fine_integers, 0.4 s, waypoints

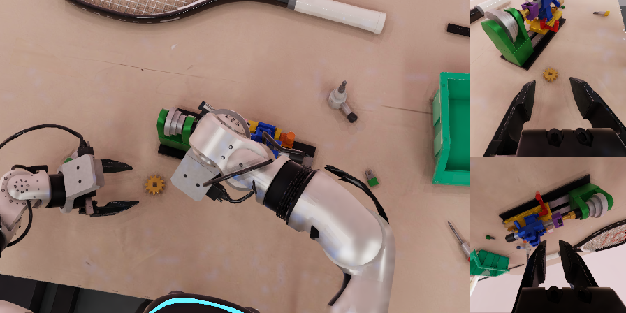R 337 43 139, 36 -1 -93, 38 91 14, 19. L 250 188 44, 36 -80 -48, -91 -42 0, 53. Camera 81 -19 936, 27 6 -96, 22 -98 0
33750,4254,13916,5803,27210,946,1948,25014,18848,4377,19457,-12493,11517,5289

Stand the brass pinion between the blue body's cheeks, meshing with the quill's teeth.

33758,1745,14755,12129,27124,3143,2018,25072,19032,4303,19521,-12497,11498,5388
